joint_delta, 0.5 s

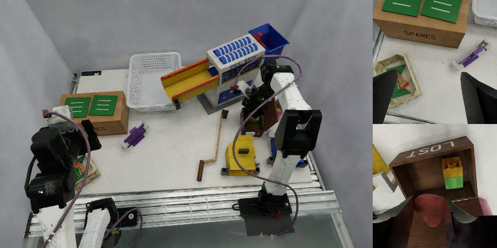R joints -5 112 100 -74 -17 -70, 375 -320 118, 9 29 -95, 91 -42 -4, 37. L joints 7 39 65 -51 -1 0, 212 335 304, 90 14 -42, 15 -99 -1, 82. Camera -141 10 932, 51 -3 -86, -7 -100 -1

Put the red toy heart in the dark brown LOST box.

R493498480495474485494 L500500500500500500501
